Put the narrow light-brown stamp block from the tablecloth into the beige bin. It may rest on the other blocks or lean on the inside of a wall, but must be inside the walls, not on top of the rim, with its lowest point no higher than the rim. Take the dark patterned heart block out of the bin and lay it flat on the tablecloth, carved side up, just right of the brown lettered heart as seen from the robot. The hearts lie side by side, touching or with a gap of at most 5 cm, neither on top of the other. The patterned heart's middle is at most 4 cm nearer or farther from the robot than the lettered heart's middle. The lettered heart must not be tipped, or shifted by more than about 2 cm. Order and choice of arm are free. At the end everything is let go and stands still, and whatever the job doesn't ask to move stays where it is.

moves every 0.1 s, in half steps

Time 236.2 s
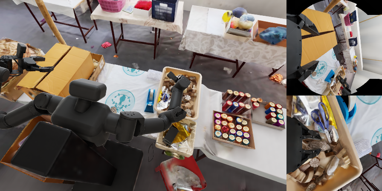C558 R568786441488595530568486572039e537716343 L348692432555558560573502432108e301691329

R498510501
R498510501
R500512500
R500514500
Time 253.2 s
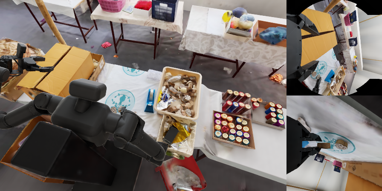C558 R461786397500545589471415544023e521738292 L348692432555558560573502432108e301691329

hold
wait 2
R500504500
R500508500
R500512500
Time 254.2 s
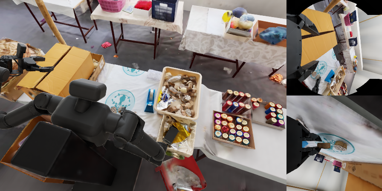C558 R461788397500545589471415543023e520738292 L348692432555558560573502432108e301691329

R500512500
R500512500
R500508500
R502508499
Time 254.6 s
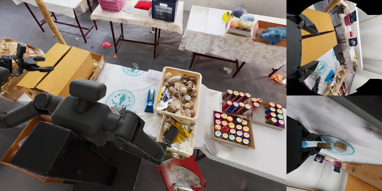C558 R460790397500545589471415543023e520738292 L348692432555558560573502432108e301691329

R502510499
R502514499
R502516499
R500500500500500500490
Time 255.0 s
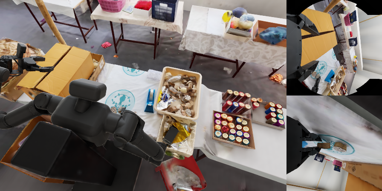C558 R460790397500544590472414542023e520739293 L348692432555558560573502432108e301691329

R500500500
hold
hold
hold
R500500500500500500514
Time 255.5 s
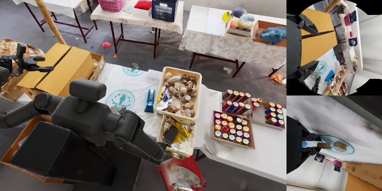C558 R460790397500544590472414542023e520739293 L348692432555558560573502432108e301691329

R500500500500500500511
R500498500500500500509
R502496499
R507498491
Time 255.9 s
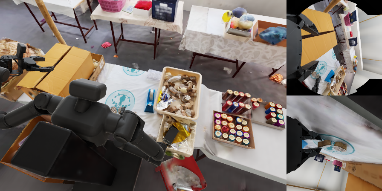C558 R460789397500544590472414542033e520738292 L348692432555558560573502432108e301691329

R512498482
R514500480
R513500478
R515490477
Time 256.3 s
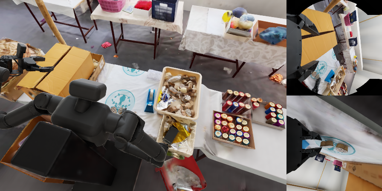C558 R463789393500544590472414542033e522736290 L348692432555558560573502432108e301691329

R515480477
R515454483500500500513
R517438489500500500513
R520420496500500500534
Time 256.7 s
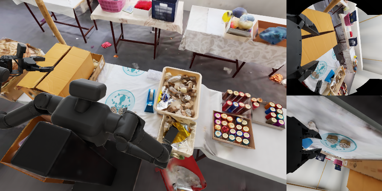C558 R466779390500544590472414542046e527731288 L348692432555558560573502432108e301691329

R523412498500500500528
R513444501502500499519
R504484500500500500507
hold
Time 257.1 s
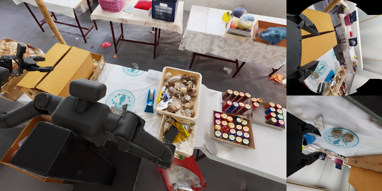C558 R468769390500544590472414542070e531727288 L348692432555558560573502432108e301691329

hold
hold
hold
hold
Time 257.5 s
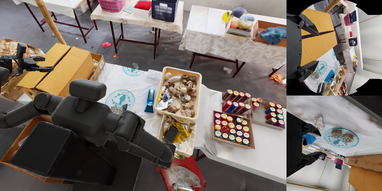C558 R468769390500544590472414542070e531727288 L348692432555558560573502432108e301691329

hold
hold
hold
hold
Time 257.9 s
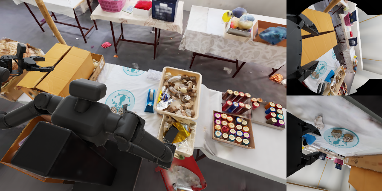C558 R468769390500544590472414542070e531727288 L348692432555558560573502432108e301691329

hold
hold
hold
hold
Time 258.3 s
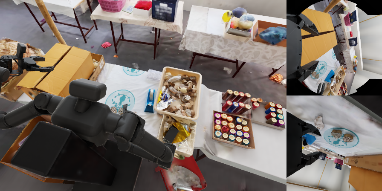C558 R468769390500544590472414542070e531727288 L348692432555558560573502432108e301691329

done
